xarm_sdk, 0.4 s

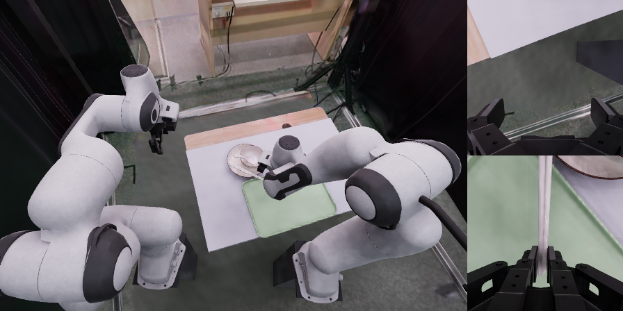R 289 -138 89, -1 -2 -100, 92 -40 0, 9. L 319 312 318, -4 -2 -100, -100 -2 4, 85. Camera -183 33 1122, 50 2 -86, 7 -100 2
right.set_servo_cartesian([289.4, -137.9, 88.7, -179.7, 1.2, 66.3])
right.set_gripper_position(93)
left.set_servo_cartesian([318.6, 312.3, 318.3, 177.8, -1.3, -88.9])
left.set_gripper_position(849)

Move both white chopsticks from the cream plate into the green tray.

right.set_servo_cartesian([301.7, -199.1, 92.0, -180.0, 0.1, 82.7])
right.set_gripper_position(3)
